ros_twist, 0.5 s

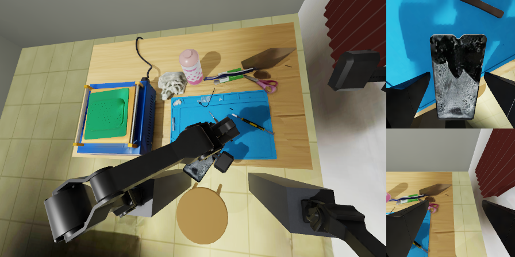R 354 -312 280, 77 -2 -63, -2 -100 1, 86. L 185 29 22, 0 -1 -100, -55 -83 0, 86. Camera 145 -25 601, 21 18 -96, 4 -98 -18

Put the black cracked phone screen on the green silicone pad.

right_twist: {linear: {x: 0.000, y: 0.000, z: 0.000}, angular: {x: 0.00, y: 0.00, z: 0.00}}
right_gripper: {position: 0.086}
left_twist: {linear: {x: 0.002, y: 0.000, z: -0.009}, angular: {x: 0.00, y: -0.01, z: 0.00}}
left_gripper: {position: 0.086}
